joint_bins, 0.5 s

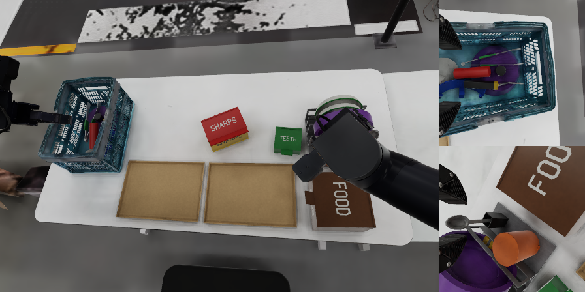R joints -68 -71 98 -109 46 23 69, 449 -450 163, 29 -44 -85, 83 56 0, 41. L joints -92 66 -98 -85 110 55 22, 530 398 228, 38 -4 -93, -12 -99 0, 70. Camera 143 -205 858, 41 16 -90, 4 -99 -16

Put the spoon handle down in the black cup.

122 122 125 114 129 127 141 186 128 128 128 128 128 128 128 184
